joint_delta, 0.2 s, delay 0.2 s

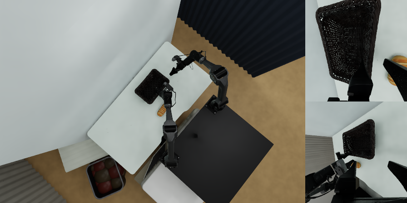R joints -19 124 -84 53 68 -39, 443 -264 201, 19 69 -69, -5 -70 -71, 90. L joints -47 144 -121 15 57 35, 414 -72 123, 29 -9 -95, -96 -1 -29, 54. Camera 305 151 1414, 9 -9 -99, -75 -66 0

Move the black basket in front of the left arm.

R500500500500500500501 L511587430500483506495
